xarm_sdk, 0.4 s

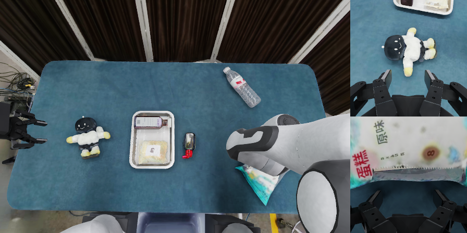R 359 -315 13, 0 0 -100, -73 68 0, 85. L 342 492 160, 15 -51 -85, -96 -28 0, 56. Camera 161 0 868, 36 1 -93, 6 -100 1
right.set_servo_cartesian([359.0, -315.0, 12.9, 179.9, -0.3, -132.9])
right.set_gripper_position(850)
left.set_servo_cartesian([342.1, 491.6, 159.7, 179.9, -32.0, -73.6])
left.set_gripper_position(559)

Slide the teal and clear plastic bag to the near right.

right.set_servo_cartesian([366.2, -306.7, 43.4, 180.0, 0.0, -132.9])
left.set_servo_cartesian([342.3, 491.6, 159.6, 179.9, -32.0, -73.6])
left.set_gripper_position(557)
